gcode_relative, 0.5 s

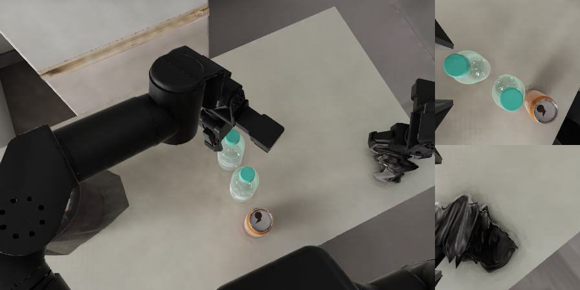R 235 -468 67, 0 0 -100, -59 -81 0, 106. L 382 -69 248, -13 -7 -99, -50 87 0, 59. Camera 157 42 1050, 25 -10 -96, -37 -93 0

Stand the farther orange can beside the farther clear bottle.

T1 G91 G1 X0.0 Y0.0 Z0.0 A0.0 B0.0 C0.0 S106.2
T2 G91 G1 X2.1 Y18.0 Z14.6 A0.4 B0.2 C0.1 S73.5
